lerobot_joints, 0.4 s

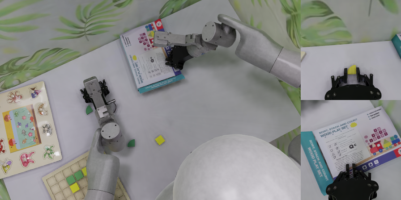R joints 39 47 -57 -86 24 39 41, 472 -155 51, 25 45 -86, 89 -45 2, 8. L joints -9 17 43 -82 -34 9 34, 525 122 18, 90 -2 -44, -2 -100 0, 23. Camera 120 92 1124, 23 -11 -97, -44 -90 0
{"right_j1.pos": 39.3, "right_j2.pos": 47.3, "right_j3.pos": -56.7, "right_j4.pos": -85.9, "right_j5.pos": 23.8, "right_j6.pos": 39.2, "right_j7.pos": 40.5, "right_grip.pos": 12, "left_j1.pos": -9.1, "left_j2.pos": 17.2, "left_j3.pos": 43.0, "left_j4.pos": -81.8, "left_j5.pos": -34.2, "left_j6.pos": 8.6, "left_j7.pos": 34.3, "left_grip.pos": 32}

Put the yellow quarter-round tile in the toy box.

{"right_j1.pos": 39.0, "right_j2.pos": 46.9, "right_j3.pos": -57.3, "right_j4.pos": -85.5, "right_j5.pos": 23.7, "right_j6.pos": 39.5, "right_j7.pos": 40.8, "right_grip.pos": 14, "left_j1.pos": -6.1, "left_j2.pos": 19.2, "left_j3.pos": 43.2, "left_j4.pos": -91.1, "left_j5.pos": -34.4, "left_j6.pos": 12.9, "left_j7.pos": 38.1, "left_grip.pos": 17}
